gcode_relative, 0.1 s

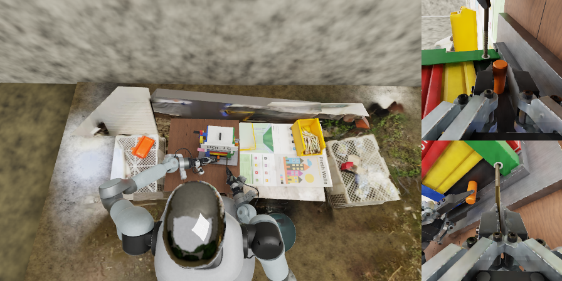R 331 -122 53, 88 33 -36, -3 -70 -71, 3. L 383 -66 48, 19 -95 -24, -2 24 -97, 14. Camera 63 -34 1337, 33 1 -94, 3 -100 0

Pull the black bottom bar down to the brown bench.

T1 G91 G1 X1.1 Y0.1 Z0.2 A0.0 B0.0 C0.0 S0.0
T2 G91 G1 X0.0 Y0.0 Z0.0 A0.0 B0.0 C0.0 S0.0
